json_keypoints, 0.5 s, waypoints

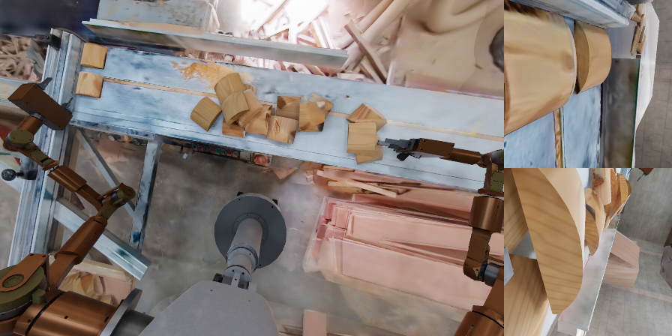R 662 -439 83, 7 97 -24, -12 25 96, 70. L 623 885 116, 86 22 -47, 48 1 88, 82. Base. Head 12 46. Camera 468 -28 762, 0 8 -100, 20 -98 -8
{"right": {"points": [653.6, -554.9, 112.0, 667.6, -450.0, 39.7, 656.3, -427.6, 126.2]}, "left": {"points": [520.5, 858.3, 172.3, 647.4, 885.6, 160.9, 598.7, 884.6, 71.4]}, "base": [0.0, 0.0, 0.000], "head": [0.211, 0.804]}

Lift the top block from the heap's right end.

{"right": {"points": [660.1, -517.3, 102.4, 672.2, -411.4, 31.6, 660.8, -390.2, 117.2]}, "left": {"points": [520.5, 858.3, 172.3, 647.1, 885.6, 160.3, 599.1, 884.6, 72.1]}, "head": [0.209, 0.803]}
